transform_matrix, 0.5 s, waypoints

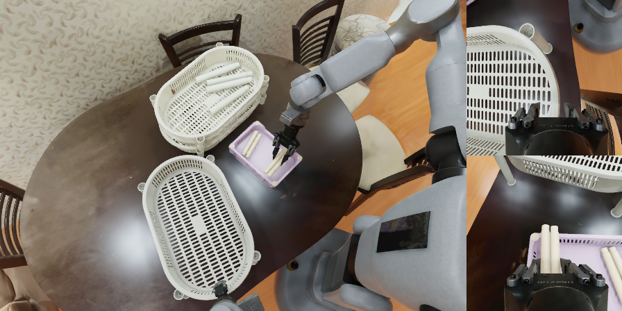R 370 -246 144, 5 44 -90, 93 -34 -11, 33. L 391 228 150, 13 -23 -96, -70 67 -25, 42. Camera 368 218 1107, 15 -40 -90, -93 -36 0
right matrix: 0.358 0.932 0.053 0.370 0.830 -0.344 0.440 -0.246 0.428 -0.113 -0.897 0.144; gripper: 0.033
left matrix: -0.700 -0.703 0.128 0.391 -0.710 0.666 -0.230 0.228 0.076 -0.252 -0.965 0.150; gripper: 0.042

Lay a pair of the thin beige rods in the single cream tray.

right matrix: 0.471 0.873 0.127 0.424 0.767 -0.476 0.430 -0.111 0.436 -0.105 -0.894 0.192; gripper: 0.000
left matrix: -0.702 -0.700 0.131 0.383 -0.708 0.665 -0.237 0.233 0.079 -0.259 -0.963 0.195; gripper: 0.043
